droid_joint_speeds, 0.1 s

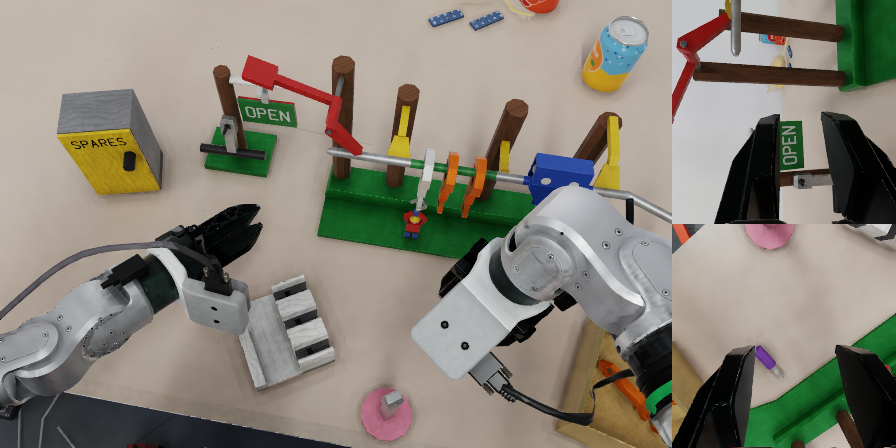R joints -121 -73 112 3 28 -29 77, 267 -137 155, -3 18 -98, 56 82 13, 46. L joints -26 71 -36 -39 15 21 -5, 324 85 139, 81 -55 -21, -27 -3 -96, 23. Camera 75 -59 662, 45 10 -89, 22 -97 0

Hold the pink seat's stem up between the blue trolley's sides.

[0.13, -0.02, 0.10, -0.23, 0.46, 0.34, -0.02, 0.50, 0.00, 0.00, 0.00, 0.00, 0.00, 0.00, 0.00, 0.72]
